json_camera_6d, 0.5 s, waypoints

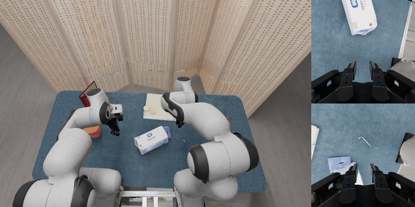R 145 126 1154, 1 77 63, 27 61 -75, 25. L -228 167 1099, 19 68 71, 18 69 -71, 27. Camera 1261, 1 -52 -86
{"right": {"position": [0.145, 0.126, 1.154], "rotation": [0.964, -0.174, 0.201, 0.266, 0.608, -0.748], "gripper": 0.025}, "left": {"position": [-0.228, 0.167, 1.099], "rotation": [0.965, -0.262, -0.012, 0.177, 0.685, -0.707], "gripper": 0.027}}

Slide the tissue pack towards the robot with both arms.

{"right": {"position": [0.093, 0.136, 1.250], "rotation": [0.888, -0.224, 0.401, 0.455, 0.311, -0.835], "gripper": 0.000}, "left": {"position": [-0.166, 0.254, 1.177], "rotation": [0.833, -0.546, 0.092, 0.333, 0.362, -0.870], "gripper": 0.000}}
